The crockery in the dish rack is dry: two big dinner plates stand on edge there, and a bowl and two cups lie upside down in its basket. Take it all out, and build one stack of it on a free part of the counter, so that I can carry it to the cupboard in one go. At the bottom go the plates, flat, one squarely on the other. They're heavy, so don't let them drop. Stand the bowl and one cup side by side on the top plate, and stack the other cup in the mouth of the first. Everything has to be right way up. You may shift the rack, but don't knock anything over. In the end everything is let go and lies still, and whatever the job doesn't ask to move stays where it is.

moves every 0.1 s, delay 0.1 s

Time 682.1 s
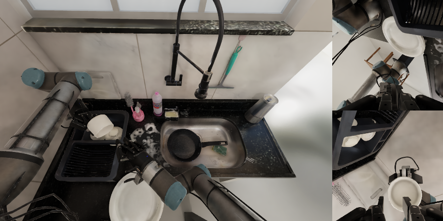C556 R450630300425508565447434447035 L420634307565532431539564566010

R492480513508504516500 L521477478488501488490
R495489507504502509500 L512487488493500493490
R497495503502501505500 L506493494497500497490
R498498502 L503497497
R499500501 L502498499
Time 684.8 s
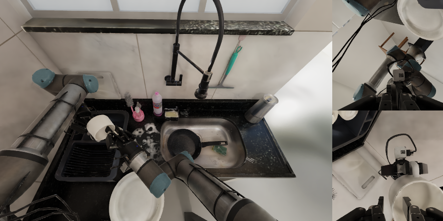C556 R440622310427496569453429447035 L427627300567514428548566558010

hold
R500500500500500500465
R500500500500500500465
R500499500500499500465
hold
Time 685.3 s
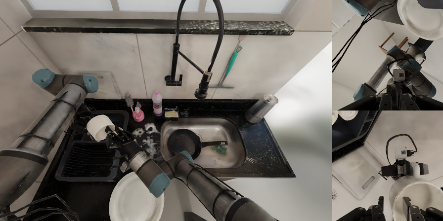C556 R439623310428496569453429447030 L427627300567514428548566558010

R500499500500500500475
R501499500500500500491
hold
hold
L500501500500500500527
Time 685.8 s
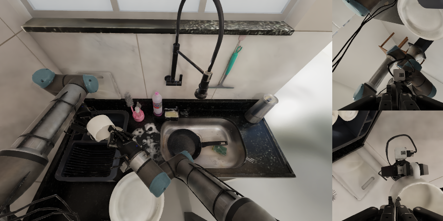C556 R439623310427496568453429447004 L427627300567514428548566558010

L499501501500500500527
L499501501500500500527
L499501501500500500527
R504501496 L496499504500500500516
R508501493 L493498508
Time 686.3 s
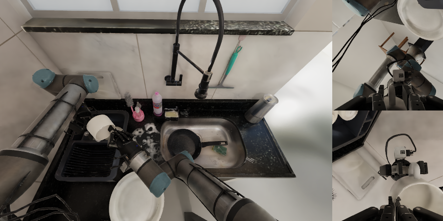C556 R439622310427496568454429446004 L427627300567514428548566558036

R511502489 L489497511
R514501487 L487497514
R515502486496497493496 L486498514502497507538
R515502485492495486496 L485499515505494514538
R515503485489493479496 L485500515508491521538
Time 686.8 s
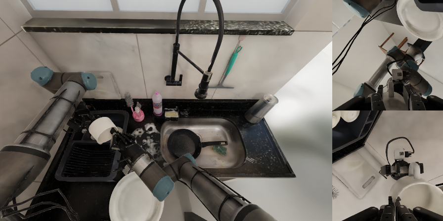C556 R443622307427498568453430447004 L424626303568516428547567558037

R515504485487492474496 L484500514510489526537
R516504485485491472496 L484500514511488529523
R516504485485490471496 L484500513511487530509
R516504484484490471496 L485501513512486530500
R516503484484490471496 L485500513512486530500
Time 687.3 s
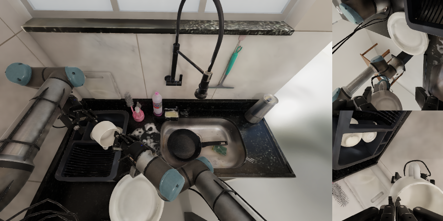C556 R447623304425523562441436451004 L419627307568537436525570567075

R515503485484490470496 L485500513512486530500
R515502485485490471496 L486500512512487529500
R511501488488492477496 L489500510509489523500
R511501489489492478496 L490500509509490522500
R510501490489493479496 L491500508508490521500
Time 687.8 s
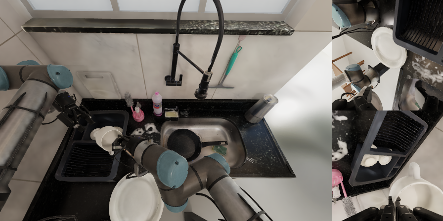C556 R452624299432556547427450454004 L415628311559565452492563577074

R509501491490493482496 L492499507507491519500
R508501491490493481496 L492499507508491519500
R508501491490493481496 L493499506508492519500
R508501492491494481496 L493499506508492519500
R506501494493495485496 L495499504506494515500
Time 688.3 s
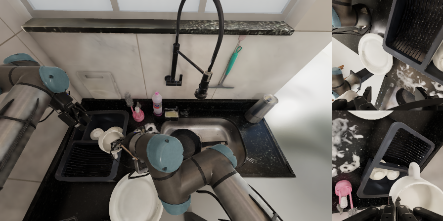C556 R454624297442573536421460453004 L412628313548580463472553580074

R505501494493495486496 L495499504506494515500
R505501495493495486496 L495499504506493514500
R505501495492495486496 L495500504506493515500
R505501495492495486496 L495500504505494514500
R504501495492495486496 L495500504505494514500
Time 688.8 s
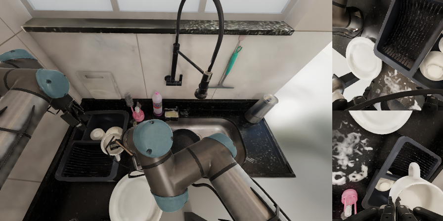C556 R456625295453584527418469452004 L410628315536589471459543581074

R504501496493495486496 L496499503505494514500
R504501496493495486496 L496499503505494513500
R504502496493495487496 L496499503506494513500
R503501497494496489496 L497499502505495511500
R503501497494496488496 L497499502505495512500
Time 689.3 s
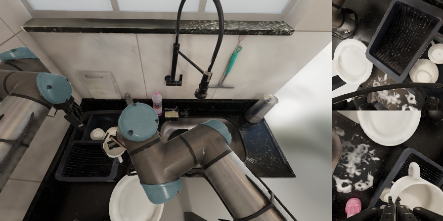C556 R458625294464591519416477450004 L409628316525594478449532580074

R503501497493496487496 L497499502505494513500
R503501496493495486496 L496499502506494514500
R503501496492495486496 L496499502506494514500
R503501496492495485496 L496499503506493515500
R504501496492495484496 L496499503506493516500
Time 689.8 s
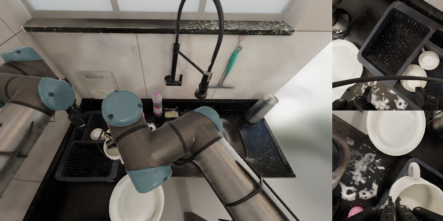C556 R459625293475596512416484448004 L408628317514598483441522578074

R504501496492495484496 L496499503506493516500
R504501497492495485496 L497499502506494515500
R502501498494496489496 L498499501505495511500
R501501499496497493496 L499499501503497507500
R500501499498498496496 L499499500502498504500
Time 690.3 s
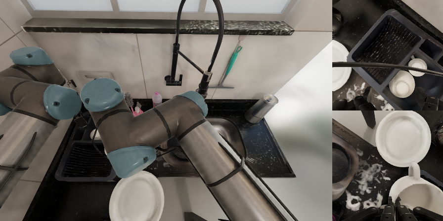C556 R460625292490599503417493444004 L406628318498599490433506574074

hold
hold
hold
hold
hold
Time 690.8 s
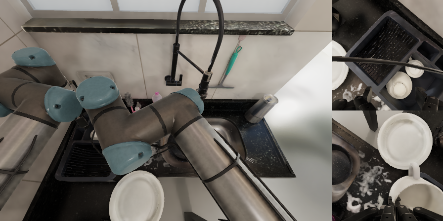C556 R460625292493600501418495443004 L406628318496599491432504574074

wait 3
R498505498
R494520492
R488542481499500499496
R482568467
R479591451499500498496
R481612435
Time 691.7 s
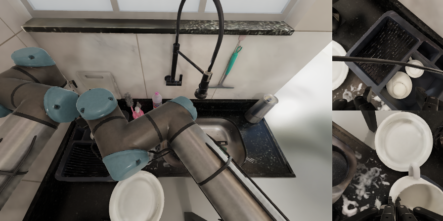C556 R457634288494600501418495443004 L406628318496600491432504574074

R486591445
R493600433499500498496
R501604423499499498496
R503583437
R511589427499499498496
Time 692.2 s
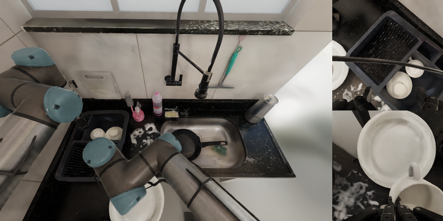C556 R453664270496600500418496443004 L406628318496600491432504574074

R518588423
R524587420500500498496
R527578425
R524560441
R518540460
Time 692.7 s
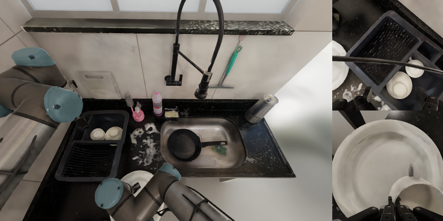C556 R458690247498600499418497442004 L406628318496599491432504574074

R511523476
R506512488
R503505494
R502502497
hold
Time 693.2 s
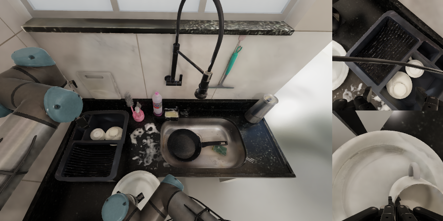C556 R462698240498600499418498442004 L406628318496600491432504574074

hold
hold
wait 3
R499504501499500499496
R499513500
R499517499
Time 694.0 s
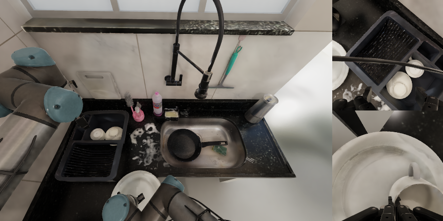C556 R462698239498600499418498442004 L406628318496599491432504574074

R499515500
R500512499
R500507499
R500504499
R500503499
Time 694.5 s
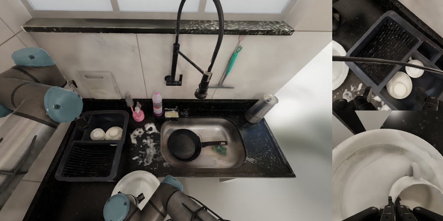C556 R462702239499600499418498443004 L406628318496599491432504574074

R500502499
hold
hold
R500501500500500499531
R500500500500500499531
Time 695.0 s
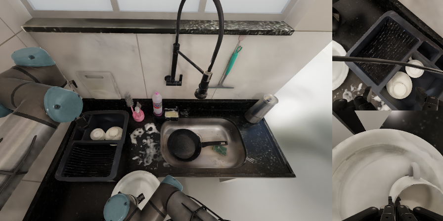C556 R462703239499600498418498442004 L406628318496599491432504574074

R500500500500500499531
R500499501500500500531
R500492501500500500523
R500484501500500500507
R500472501
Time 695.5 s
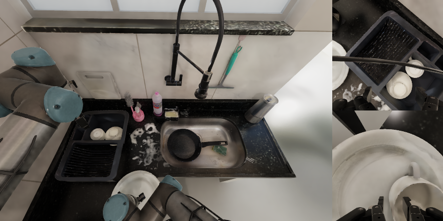C556 R462702239500600498418499442035 L406628318496599491432504574074

R500462501
R500467501
R500476500
R500485500
R500492500
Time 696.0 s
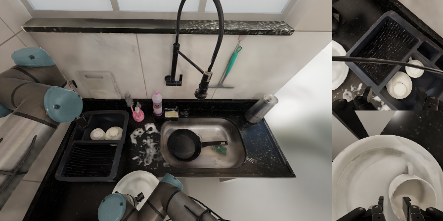C556 R462694239500600498418499442035 L406628318496599491432504574074

R500496500
R500498500
hold
hold
hold
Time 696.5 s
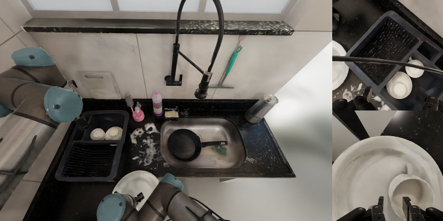C556 R462692239500600498418499442035 L406628318496600491432504574074

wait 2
L502507505
L505526515500500501500
L510554530501499503500
L514586543501498505500
L518614550502497506500
L514597539501498505500
L515609536502498506500
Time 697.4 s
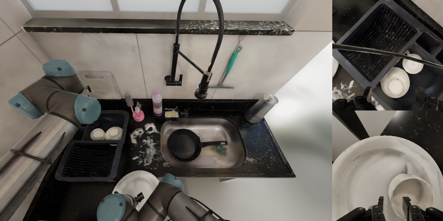C556 R462692239499600498418499442035 L409642326493599492432501573074

L514615529502498506500
L513621524502497506500
L511614516502497506500
L508592509502498505500
L505562504501499503500
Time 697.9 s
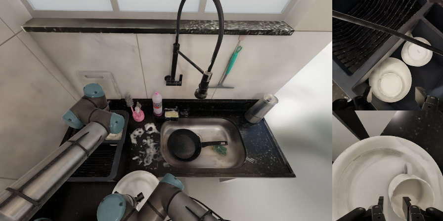C556 R462693239500600498418499442035 L413679336487599494430495571074

L502537501
L501520500
L500510500
L500505500
L500503500
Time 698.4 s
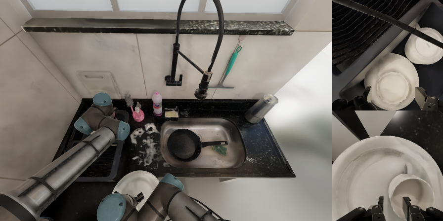C556 R462693239500600498418499442035 L414691337485599495429493570074

hold
hold
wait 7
L499505500
L497515499501500499500
L495521499
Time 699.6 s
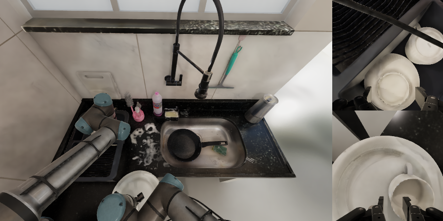C556 R462693239500600498418499442035 L414692337485599495429493570074

L495520498
L496516498
L498510499
L499506499
L499504499
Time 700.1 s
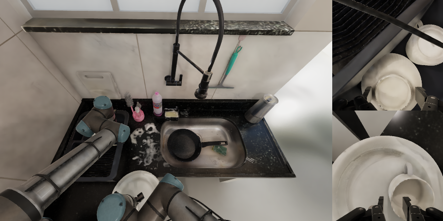C556 R462693239500600498418499442035 L413696337486599495429493570074

hold
hold
hold
hold
hold
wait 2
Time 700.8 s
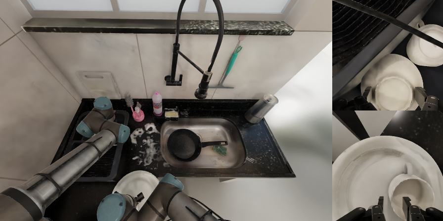C556 R462693239500600498418499442035 L413697336486599495429493570074

L501498501
hold
hold
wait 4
L500501500500500499460
L500501500500500499460
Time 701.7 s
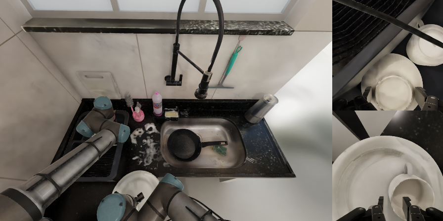C556 R462693239500600498418499442035 L413697337486599495429493570074

L500501500500500499460
hold
L499500499499500500460
L499499498499500500460
L499499498499500500460
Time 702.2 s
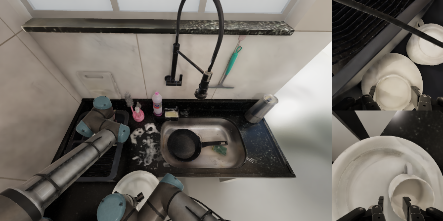C556 R462693239500600498418499442035 L413697337486599496429494570059

L499499499499500500460
hold
hold
hold
hold
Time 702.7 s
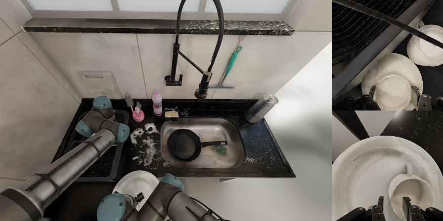C556 R462693239500600498418499442035 L413696336487599495429494570059

hold
R499496506 L500495501
R498492511 L500489503
R496478530 L500467507
R494466547 L500446510
R491455562503501507500 L500428509
R490448571506503514500 L500417507
R492459557506503513500 L500434504
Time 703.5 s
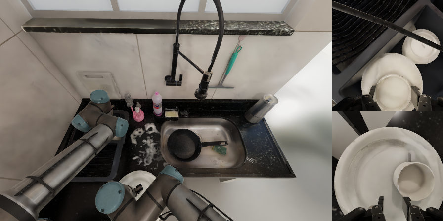C556 R460685249498600499418498443035 L413685338486599494429494570059

R492462552509504518500 L503441498495497497490
R493465546510505521500 L505448492489494493490
R493469542512505524500 L508455487483491490490
R494472538513506526500 L509460483479489487490
R494474535513506528500 L510466481477488486490
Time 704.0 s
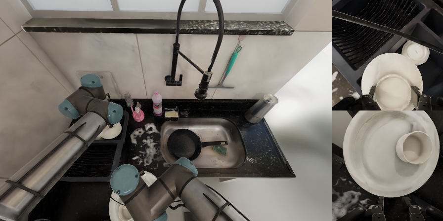C556 R457674265478597509417486446035 L414667338491599486427503568059

R494476532514507528500 L511469480476487485490
R495476531514507529500 L511471480475487485490
R495476530514507529500 L511471480475487485490
R495476530514507529500 L511471480475487485490
R495476530514507529500 L511471481475487485490
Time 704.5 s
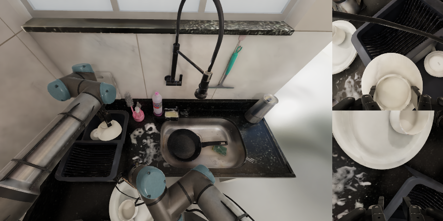C556 R455666275452584525420469449035 L417658332510592462421530554059

R495476529514507529500 L511471481475487485490
R496476529514506529500 L511471481475487485490
R496477529514506529500 L512471481475487485490
R496477529513506529500 L512471482475487485490
R496477529513507529500 L512471482475487485490
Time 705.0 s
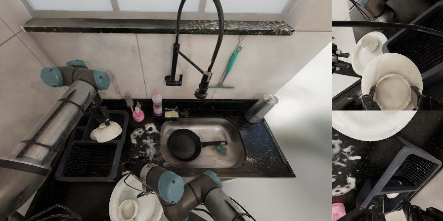C556 R453659285432561540428454448035 L420649326529577443422554532059

R497477528513507529500 L511471482474487485490
R497477528513507529500 L511471482474487485490
R497477528514507529500 L511470482474487485490
R497477528514506529500 L511470483475487485490
R497478528514506529500 L511470483475487485490
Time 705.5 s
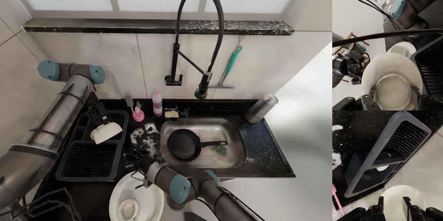C556 R452651294421532552440441446035 L424640320548553430430571505059

R497477528514506529500 L511470483475487485490
R497478528514506529500 L511471484475487485490
R497478528514507529500 L511471484475487485490
R497478528513507529500 L511471484475487486490
R497484521510505522500 L508478488481490489490
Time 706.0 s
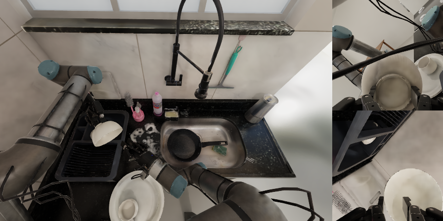C556 R451644303420499560456434440035 L427630314564526428443579477059

R498489513507503515500 L505486492486493493490
R499495507504501509500 L503492496492496496490
R500498503502501505500 L502497498496498498490
hold
hold
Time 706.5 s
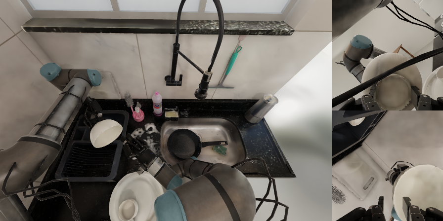C556 R450640307424482562464432436035 L429626312571511430451579463059

hold
hold
hold
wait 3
R491498506
R475492517501499500500
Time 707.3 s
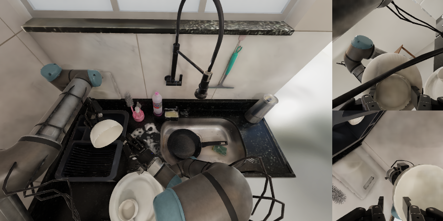C556 R450640308424481562465431436035 L429626312571510430451579462059

R467489522
R470490520
R478493514
R487496508
R494498504
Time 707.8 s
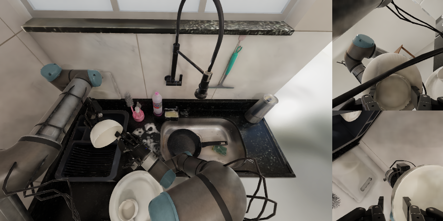C556 R443638312424481562465432436035 L429626312571510430451579462059

R497499502
hold
hold
hold
R501500500500500501465
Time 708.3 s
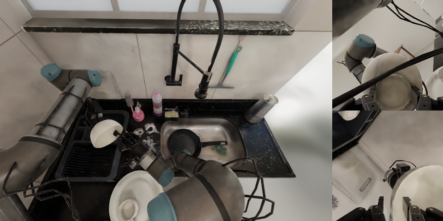C556 R441638313424481562465432435035 L429626312571510430451579462059

R501500500500500501465
R501500500500500501465
hold
R501500500500500500475
R500500500500500500491
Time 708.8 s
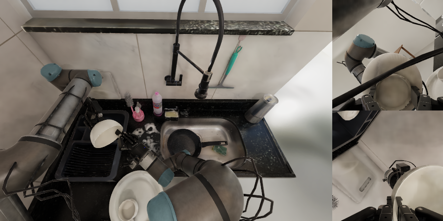C556 R442638313424480562466432435008 L429626312571510430451579462059

R500500500500500500493
R500500500500500500493
R500500500500500500493 L499500500500500500527
L499500501500500500527
L499500501500500500527
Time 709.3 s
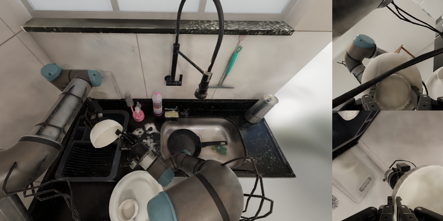C556 R442638313424480562466432435007 L429626312571510430451579462059

L499500501500500500527
R504501497 L495500504500500500521
R508502493 L492500508499500500507
R512503490 L489499511
R515503487 L487499513
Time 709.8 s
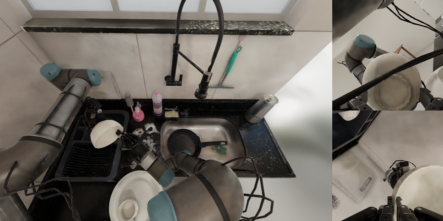C556 R442638313424480562466432436007 L428626313571510430451579462086

R516502486497498493493 L485499513506503504500
R516502486493496485493 L484500513513507508500
R516502486489494478493 L483501513519511512500
R515503485487492474493 L483503513523513515500
R515503485485491472493 L484502513525514517500
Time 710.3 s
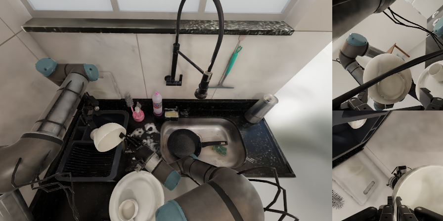C556 R447639309421491560460432438007 L423626317567520428446579471086

R516503484485491471493 L484501513526514517500
R516503484485490471493 L484501513526515518500
R516503483485490471493 L484501513527515517500
R515503483484490471493 L485501513527515517500
R514503484485491471493 L486501512526514517500
